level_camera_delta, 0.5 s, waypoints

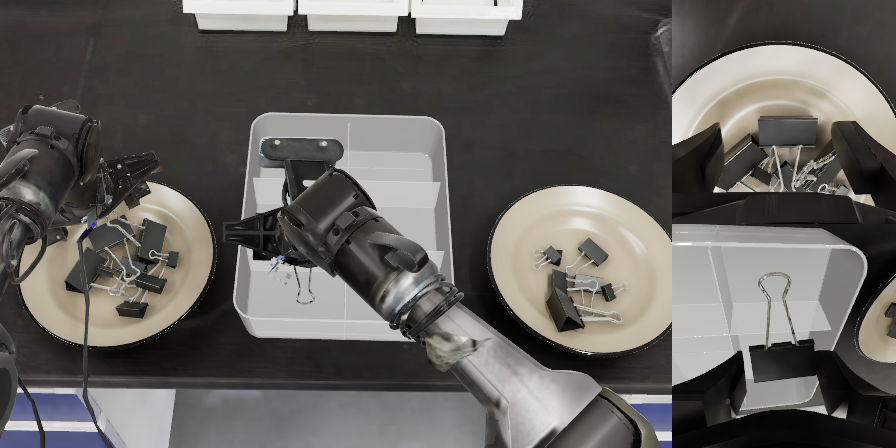R -31 729 438, -14 88 45, -99 -14 -4, 50. L -269 764 495, -11 95 29, 86 -6 51, 69. Camera 853, 1 84 53, 100 -1 0

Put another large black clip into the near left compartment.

R486534508501505496487 L502524505499500499499
